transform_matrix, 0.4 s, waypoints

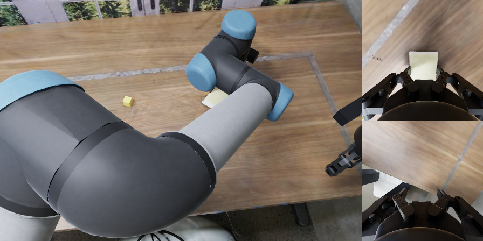R 322 -400 145, 0 0 -100, 39 -92 0, 85. L 617 -198 15, 1 0 -100, -68 -73 0, 70. Camera 149 2 756, 47 -7 -88, -14 -99 1
right matrix: 0.921 0.389 0.001 0.322 0.389 -0.921 -0.001 -0.400 0.001 0.002 -1.000 0.145; gripper: 0.085
left matrix: 0.734 -0.679 0.005 0.617 -0.679 -0.734 -0.004 -0.198 0.006 -0.001 -1.000 0.015; gripper: 0.070

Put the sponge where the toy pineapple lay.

right matrix: 0.921 0.390 0.000 0.322 0.390 -0.921 -0.002 -0.400 0.000 0.002 -1.000 0.145
left matrix: 0.735 -0.679 0.006 0.617 -0.679 -0.735 -0.003 -0.198 0.006 -0.002 -1.000 0.015; gripper: 0.085
